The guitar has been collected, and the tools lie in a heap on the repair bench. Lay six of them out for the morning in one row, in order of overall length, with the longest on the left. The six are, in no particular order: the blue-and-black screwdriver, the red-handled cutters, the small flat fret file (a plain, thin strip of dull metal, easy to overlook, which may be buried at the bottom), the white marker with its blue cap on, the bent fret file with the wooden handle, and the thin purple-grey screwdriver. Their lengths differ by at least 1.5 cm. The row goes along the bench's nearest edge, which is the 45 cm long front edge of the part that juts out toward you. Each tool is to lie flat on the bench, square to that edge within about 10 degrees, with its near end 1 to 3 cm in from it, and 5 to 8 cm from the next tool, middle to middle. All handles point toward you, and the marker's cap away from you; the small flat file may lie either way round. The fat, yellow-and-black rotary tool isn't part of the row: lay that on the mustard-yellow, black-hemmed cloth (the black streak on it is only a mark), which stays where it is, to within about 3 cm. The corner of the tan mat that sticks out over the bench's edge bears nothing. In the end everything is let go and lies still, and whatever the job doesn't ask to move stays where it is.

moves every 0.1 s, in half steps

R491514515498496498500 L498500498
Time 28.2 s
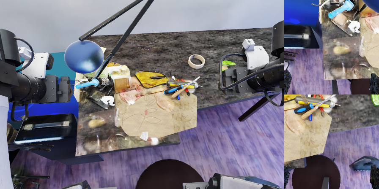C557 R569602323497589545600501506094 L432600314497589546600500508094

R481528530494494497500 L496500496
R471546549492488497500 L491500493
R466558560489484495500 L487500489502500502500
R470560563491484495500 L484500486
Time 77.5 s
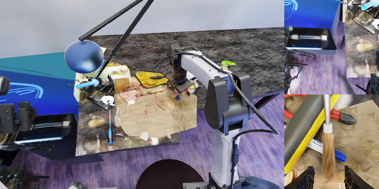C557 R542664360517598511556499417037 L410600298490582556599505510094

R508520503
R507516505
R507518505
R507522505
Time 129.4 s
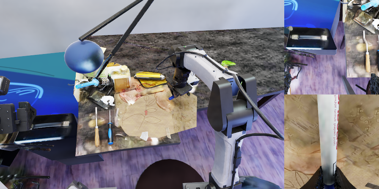C557 R536662350501600497552497415014 L410600298490582556599505510094

R474488499515564509500
R476490502515564507500
R476492504515562507500
R477494506515560507500
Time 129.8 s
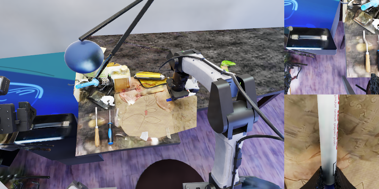C557 R535666348500600496525496403014 L410600298490582556599505510094

R479494508515556507500
R481504508513544507500
R483510508511530505500
R483510506509520505500
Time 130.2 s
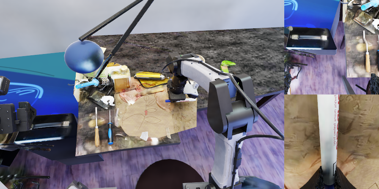C557 R535669347500600497505497400014 L410600298490582556599505510094

R486512505506512503500
R488518503504506504500
R490522501
R492524499
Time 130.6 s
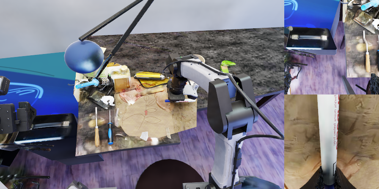C557 R534671348500600499503499400014 L410600298490582556599505510094

R492524499
R494524501
R496526502
R498526502
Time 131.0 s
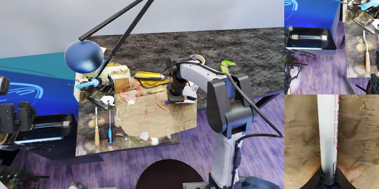C557 R534673348500600499503499400014 L410600298490582556599505510094

R496520500
R494514499
R494510501
R494508499
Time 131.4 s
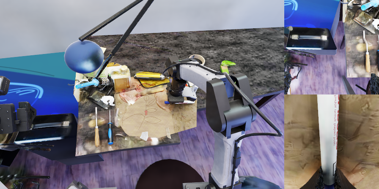C557 R534674348500600499503499400014 L410600298490582556599505510094

R494508499
R494508497
R494508497
R494508499
R494508497
R494508499
R494508499
R494508499
R494508497
R494508499
R496506498
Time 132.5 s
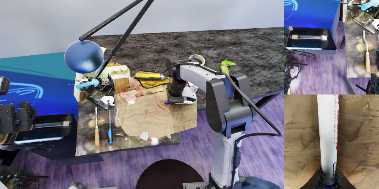C557 R534675348499600499503499400014 L410600298490582556599505510094

R494506499
R496506498
R496506498
R496504496
R496504496
R496504496
R496504498
R496504498
R496504498
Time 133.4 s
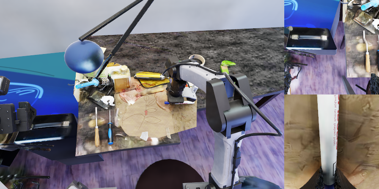C557 R534675348499600499503499400014 L410600298490582556599505510094

R496502498
R496502498500500500514
R496502498500500500513
R496502498500502500509
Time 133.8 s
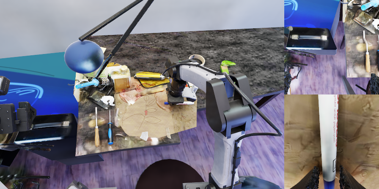C557 R534675348499600499503499400026 L410600298490582556599505510094

hold
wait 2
R497462506504502502500
R495420513508500503500
R518398516512500501511
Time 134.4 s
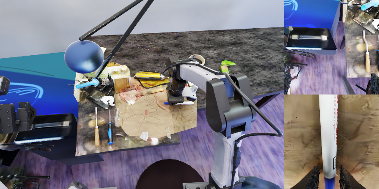C557 R534673349499600499502499400028 L410600298490582556599505510094

R540382518516500498511
R562404502510500495506
R574430492505500491500
R559452490503496490500
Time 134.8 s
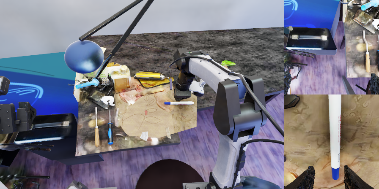C557 R541665350499600502499502400036 L410600298490582556599505510094

R535464490503450490500
R519464492505404489500
R516464494505370489500
R514464495505352489500
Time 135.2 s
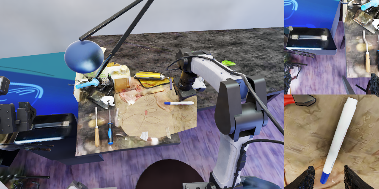C557 R543665350500600501538501408036 L410600298490582556599505510094

R514464495505342489500
R514464497507338489500
R514464499507336489500
R514464499507334489500
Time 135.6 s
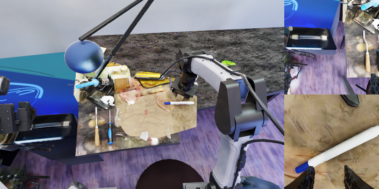C557 R542665350499600502591501459036 L410600298490582556599505510094

R512464499507334489500
R512464499507334489500
R512464501507334491500
R510464501507334491500
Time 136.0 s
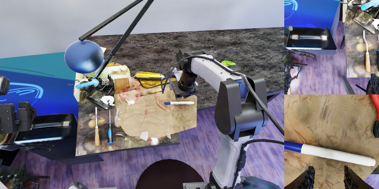C557 R542665350499600502594500534036 L410600298490582556599505510094

R510464499507334491500
R510464499507334491500
R508464499507332491500
R508464499507332491500
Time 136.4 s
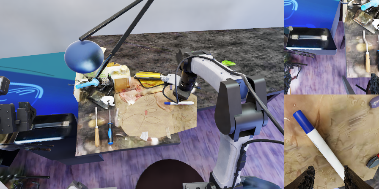C557 R542665350499600501543500590036 L410600298490582556599505510094

R508478497506378495500
R506490495504422498500
R504496496502458498500
R504498502504478500500
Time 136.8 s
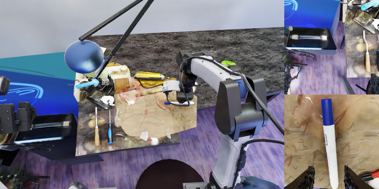C557 R543666348499600499506501600036 L410600298490582556599505510094

R503494506506486499500
R503500506504490500500
R503504506504494500500
R501508506504494500500
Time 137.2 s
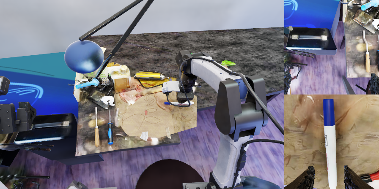C557 R543667348499600499503501600036 L410600298490582556599505510094

R500514504
R501512506
R499510506
R499506506
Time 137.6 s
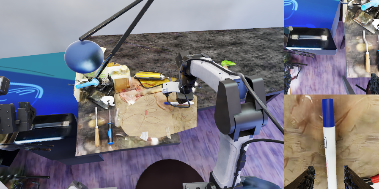C557 R543668348499600500502501600036 L410600298490582556599505510094

R500504504
R500504502
R500504502
hold
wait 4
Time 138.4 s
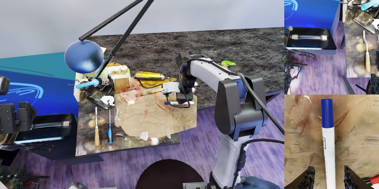C557 R543668348499600500502500600036 L410600298490582556599505510094

hold
hold
hold
R504504500498498500500
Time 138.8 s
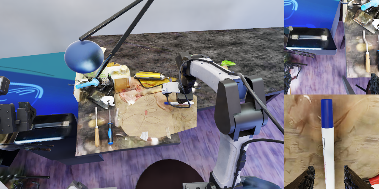C557 R542669348499600500500500600036 L410600298490582556599505510094

R508510499
R506510499
R506512499500498500500
R508514499
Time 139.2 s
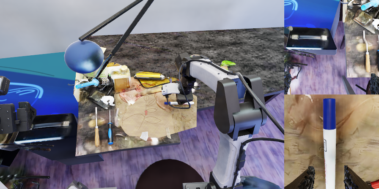C557 R543670348499600499498501600036 L410600298490582556599505510094

R508512501
R506510503502500500500
R507510507
R506510503
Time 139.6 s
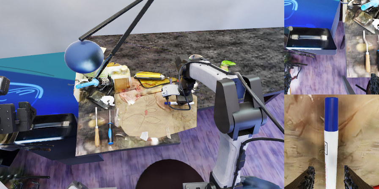C557 R543672348499600500497500600036 L410600298490582556599505510094

R506514503
R506516503
R506512503
R506512503
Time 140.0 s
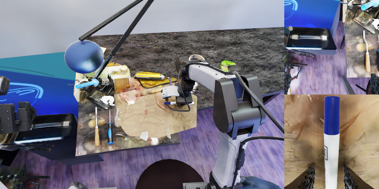C557 R543675348499600500497500600036 L410600298490582556599505510094

R506512503
R506510503
R506514501498502500500
R506514499
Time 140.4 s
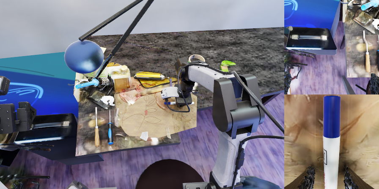C557 R543676348499600500497500600036 L410600298490582556599505510094

R508516497
R500500500500500500500
hold
R500498500
R502496500
R502494498
R502494498
R500494498500500500495
R500496498500500500495
R502494498500500500490
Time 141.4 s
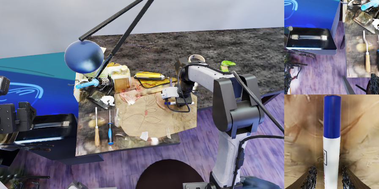C557 R543676348499600500496500600031 L410600298490582556599505510094

R502494498500502500490
R502496498500502500490
R502496498500502500490
R502494498500502500490
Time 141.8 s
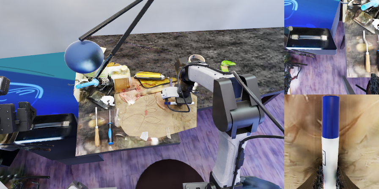C557 R543676348499600500496500600016 L410600298490582556599505510094

R502494496498502500491
R502494496498502500493
R502494496498502500494
R502494496498502500495
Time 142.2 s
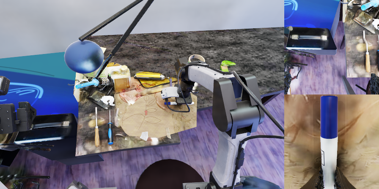C557 R543676348499600500496500600014 L410600298490582556599505510094

R502494496498502500505
R502494496
R502494496
R502494496
R502494496
R502494496
R502496496
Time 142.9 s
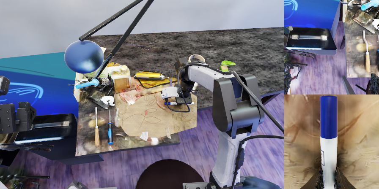C557 R543676348499600500496500600014 L410600298490582556599505510094

R502496496
R500496498
R500496500
R500496500
R500496500
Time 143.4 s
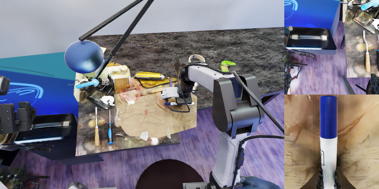C557 R543676347499600499496501600014 L410600298490582556599505510094

R500496500
R500496502
R500496502
R500496502
R500496502
R500496502
R500496502
R500496502
R498496504
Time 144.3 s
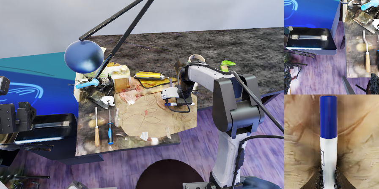C557 R543676347499600498497502600014 L410600298490582556599505510094

R499496506
R499496506
R499496506
R499496506
R499496506
R497458512508502501500
R496418519512504503500
R477384512514512503500
R460358502517520504500
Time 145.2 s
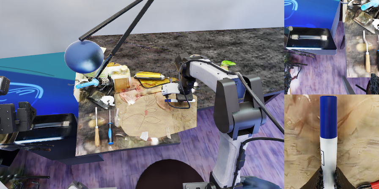C557 R542668349499600501501499600014 L410600298490582556599505510094

R441390476510530503500
R425436451502536502500
R432476447496532502500
R432498449496538502500
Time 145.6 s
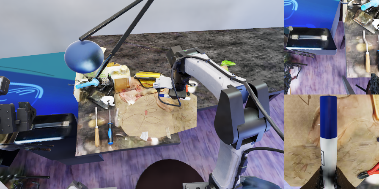C557 R532657345498600504515497599014 L410600298490582556599505510094

R433502451498544502500
R444498462500538502500
R432492467504540504500
R426490467507544505500
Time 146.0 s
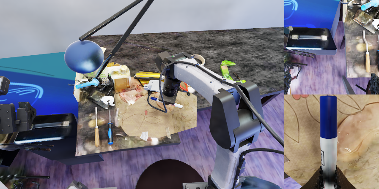C557 R523659339499600501533499594014 L410600298490582556599505510094

R439490472507538505500
R431494473507538505500
R425498477507542505500
R432498483507538505500
